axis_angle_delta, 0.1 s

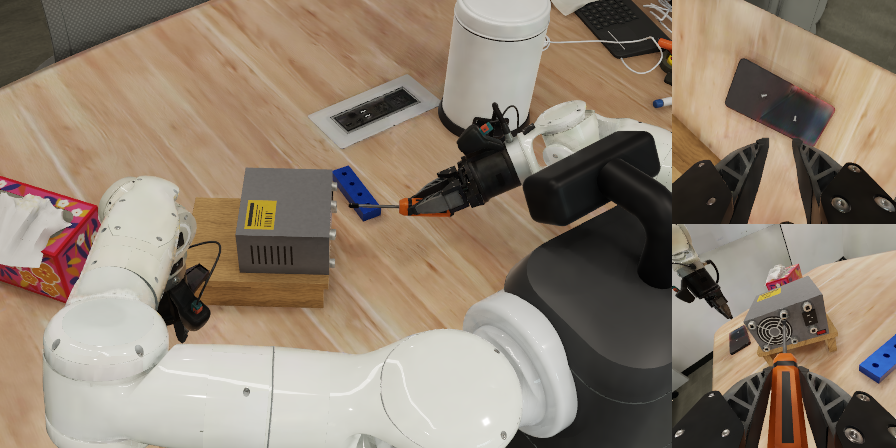R 444 -133 144, 37 83 -41, 77 -52 -36, 24. L 445 289 105, 3 1 -100, -27 96 0, 24. Camera -272 488 1072, 58 -38 -72, -55 -84 1

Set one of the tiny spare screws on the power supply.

right position: 0.0 0.0 0.0; rotation: -0.59 -0.63 -0.51 0.1; gripper: 0.0
left position: -0.6 1.7 -2.6; rotation: -0.23 0.94 0.26 1.7; gripper: 2.2
